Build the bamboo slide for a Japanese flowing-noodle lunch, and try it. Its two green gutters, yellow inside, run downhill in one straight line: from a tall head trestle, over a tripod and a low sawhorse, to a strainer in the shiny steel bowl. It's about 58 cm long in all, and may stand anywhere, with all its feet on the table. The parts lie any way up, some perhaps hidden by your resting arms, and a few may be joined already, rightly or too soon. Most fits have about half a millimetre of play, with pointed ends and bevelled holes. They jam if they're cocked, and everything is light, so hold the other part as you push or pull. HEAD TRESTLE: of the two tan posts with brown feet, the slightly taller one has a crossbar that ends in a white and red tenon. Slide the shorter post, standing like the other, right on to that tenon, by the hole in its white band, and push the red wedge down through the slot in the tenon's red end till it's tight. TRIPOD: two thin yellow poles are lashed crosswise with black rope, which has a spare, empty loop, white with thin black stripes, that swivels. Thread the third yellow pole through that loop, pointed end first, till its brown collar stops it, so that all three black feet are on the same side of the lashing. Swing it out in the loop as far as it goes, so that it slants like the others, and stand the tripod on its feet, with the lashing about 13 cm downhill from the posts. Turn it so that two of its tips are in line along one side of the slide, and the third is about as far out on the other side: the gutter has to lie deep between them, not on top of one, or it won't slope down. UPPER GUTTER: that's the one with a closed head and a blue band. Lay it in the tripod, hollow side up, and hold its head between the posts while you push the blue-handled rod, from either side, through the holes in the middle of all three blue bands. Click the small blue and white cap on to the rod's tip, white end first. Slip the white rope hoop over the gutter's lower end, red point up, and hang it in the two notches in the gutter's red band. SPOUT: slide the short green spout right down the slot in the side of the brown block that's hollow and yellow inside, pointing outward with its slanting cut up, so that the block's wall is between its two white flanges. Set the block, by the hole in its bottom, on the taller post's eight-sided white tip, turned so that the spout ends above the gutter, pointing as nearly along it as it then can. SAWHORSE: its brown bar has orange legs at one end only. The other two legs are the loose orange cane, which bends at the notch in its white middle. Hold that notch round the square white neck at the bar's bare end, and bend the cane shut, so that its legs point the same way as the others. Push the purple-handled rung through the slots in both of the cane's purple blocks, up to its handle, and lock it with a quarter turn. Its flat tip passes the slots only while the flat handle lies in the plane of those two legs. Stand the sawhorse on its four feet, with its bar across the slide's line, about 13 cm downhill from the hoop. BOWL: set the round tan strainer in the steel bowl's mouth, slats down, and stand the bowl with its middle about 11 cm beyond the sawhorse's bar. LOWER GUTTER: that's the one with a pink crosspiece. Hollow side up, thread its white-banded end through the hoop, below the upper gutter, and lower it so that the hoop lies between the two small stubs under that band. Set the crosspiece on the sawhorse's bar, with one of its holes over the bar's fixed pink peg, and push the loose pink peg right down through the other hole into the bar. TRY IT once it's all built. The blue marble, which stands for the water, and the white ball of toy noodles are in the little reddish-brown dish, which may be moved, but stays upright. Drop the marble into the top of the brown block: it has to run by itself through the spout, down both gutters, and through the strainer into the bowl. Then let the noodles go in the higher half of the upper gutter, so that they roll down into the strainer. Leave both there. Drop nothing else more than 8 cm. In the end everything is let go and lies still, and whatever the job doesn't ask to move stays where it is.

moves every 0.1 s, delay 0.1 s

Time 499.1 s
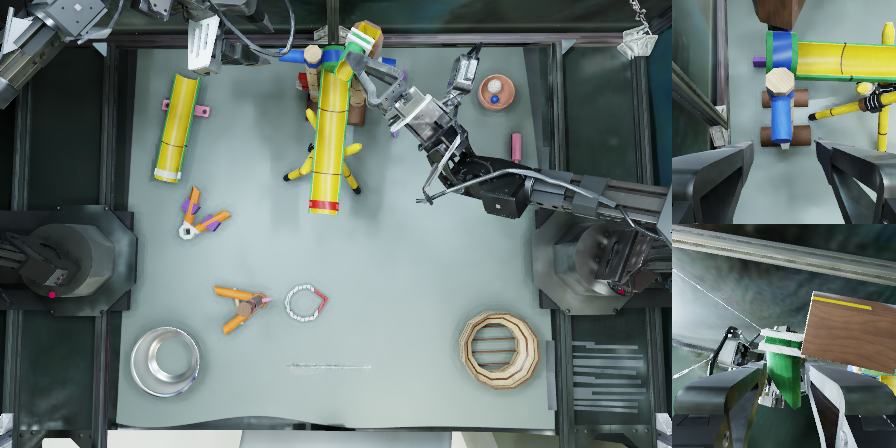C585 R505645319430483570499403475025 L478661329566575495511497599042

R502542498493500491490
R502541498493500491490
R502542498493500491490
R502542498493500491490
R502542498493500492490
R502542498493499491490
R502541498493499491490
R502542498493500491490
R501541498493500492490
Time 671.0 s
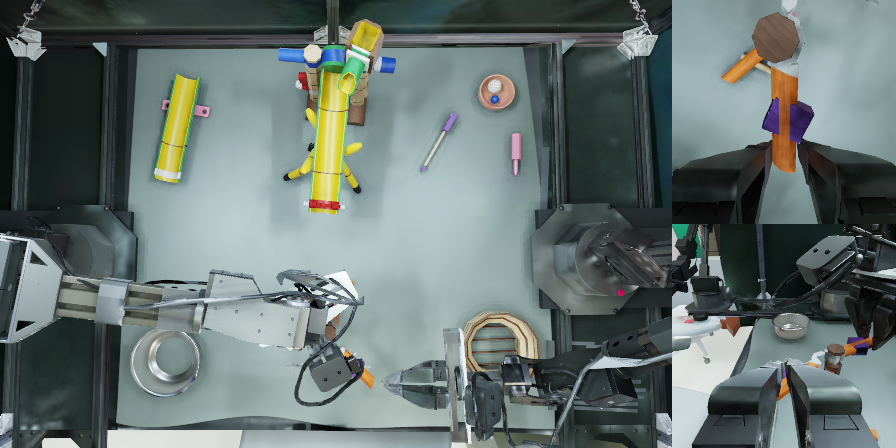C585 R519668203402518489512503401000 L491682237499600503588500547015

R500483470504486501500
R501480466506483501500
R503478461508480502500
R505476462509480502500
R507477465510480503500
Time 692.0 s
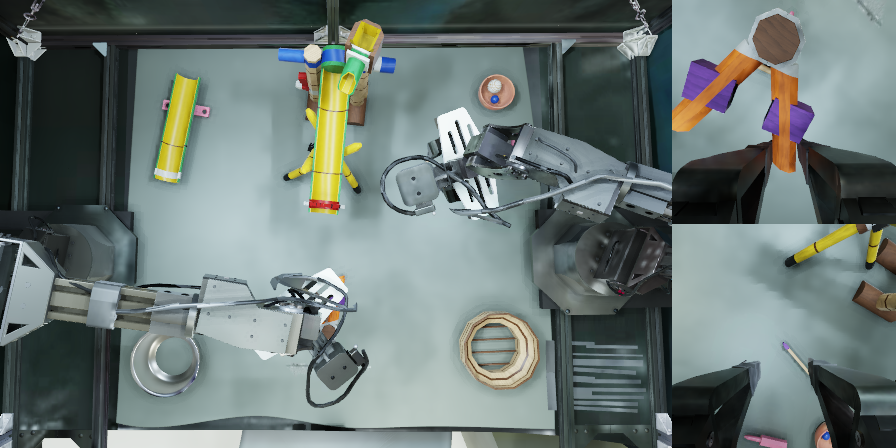C585 R543678287477597509536517408037 L488682235498600503576500565015

hold
R503502503497508500500
R505503507494515500500
R507504510492520499500
R507504511492520498500
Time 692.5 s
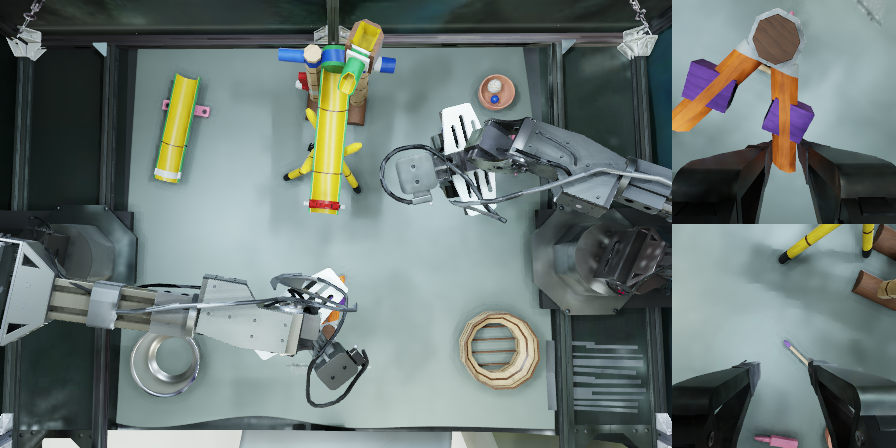C585 R545679290478597506518510402037 L488682235498600503576500565015

R506505510492520498500
R506505509492520498500
R506506509492520498500
R506505510492520498500
R506506510492520498500
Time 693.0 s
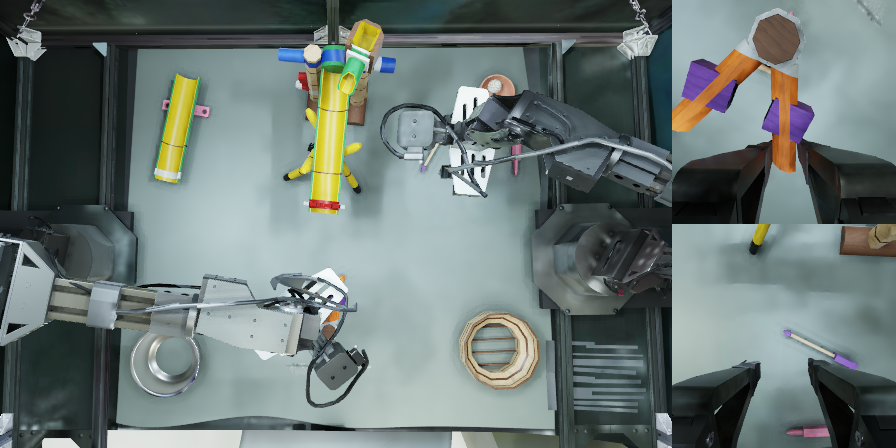C585 R547681294482598501489499401037 L488682235498600503576500565015

R505506510492520498500
R505506510492520498500
R505506509491520497500
R505506510492520497500
R505506510492520497500
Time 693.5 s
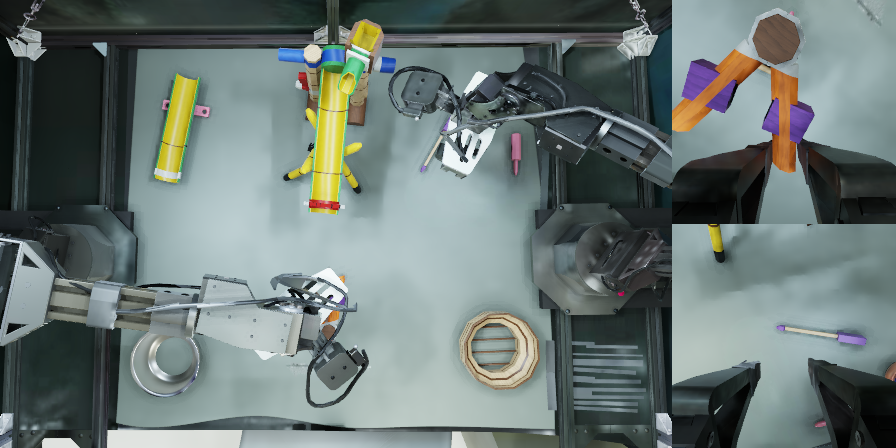C585 R549684298485599493454487412037 L488682235498600503576500565015

R505506510492520497500
R505506510492520497500
R505506511492520497500
R505506511492519497500
R505506510492519497500
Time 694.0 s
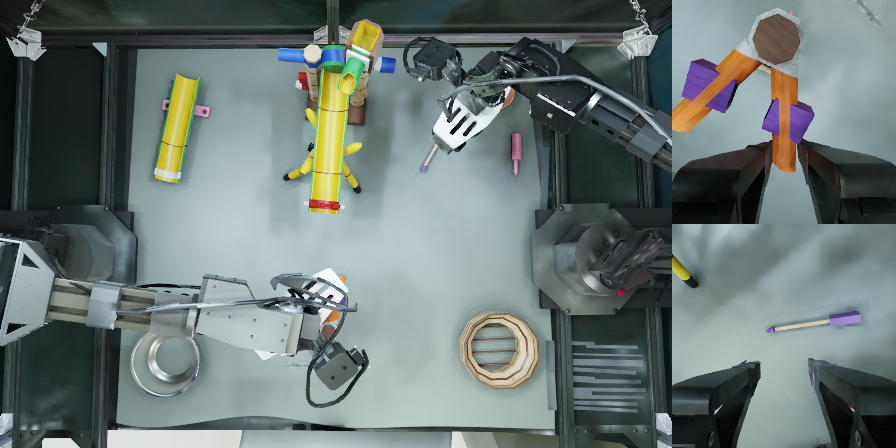C585 R551687303486598486430481431037 L488682235498600503576500565015

R506506510492520497500
R505506510492520497500
R506507511491519497500
R506507511491519497500
R506507511491519496500
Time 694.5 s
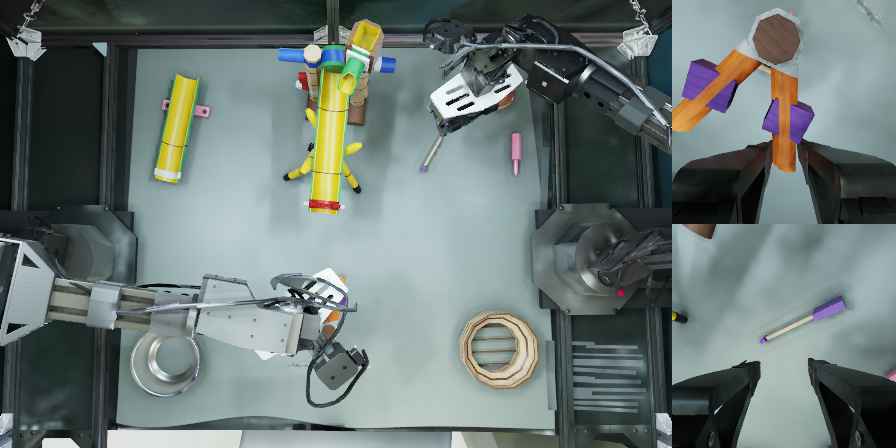C585 R553691308486596477410478463037 L488682235498600503576500565015

R506506512492519496500
R506506511492519496500
R507506511492519496500
R507506511491519496500
R507507511491519496500
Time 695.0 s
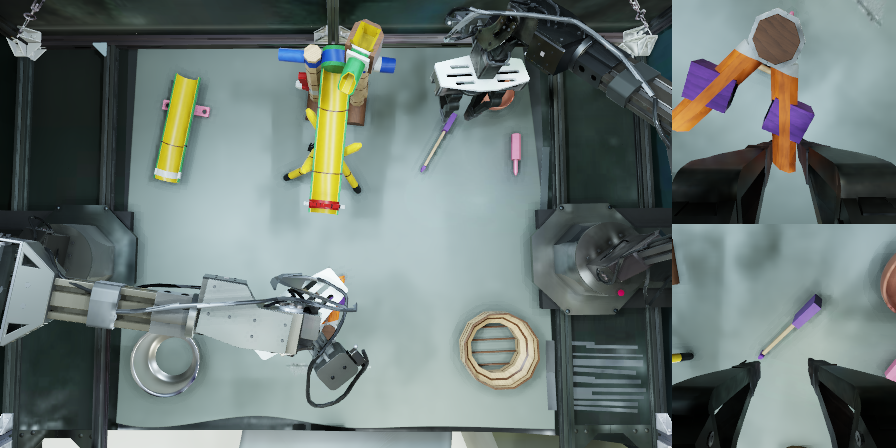C585 R555694312484594470402481493037 L488682235498600503576500565015

R507506511491519496500
R508506510491519496500
R509506511491519496500
R509506511491519496500
R509506511491519496500
